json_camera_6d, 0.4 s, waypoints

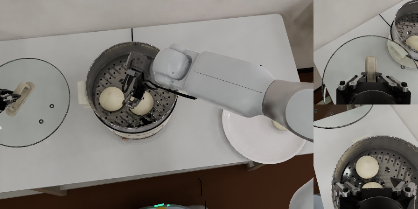R -88 -45 1047, -43 15 89, 29 -91 29, 90. L -407 -28 990, 23 -10 97, 87 47 -15, 18. Camera 1241, 0 -31 -95
{"right": {"position": [-0.088, -0.045, 1.047], "rotation": [-0.853, -0.386, -0.351, 0.291, -0.910, 0.295], "gripper": 0.090}, "left": {"position": [-0.407, -0.028, 0.990], "rotation": [0.441, -0.876, -0.196, 0.868, 0.472, -0.152], "gripper": 0.018}}

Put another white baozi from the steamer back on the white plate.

{"right": {"position": [-0.137, -0.024, 1.119], "rotation": [-0.854, -0.380, -0.355, 0.283, -0.912, 0.295], "gripper": 0.090}, "left": {"position": [-0.407, -0.028, 0.990], "rotation": [0.440, -0.876, -0.197, 0.869, 0.471, -0.152], "gripper": 0.000}}
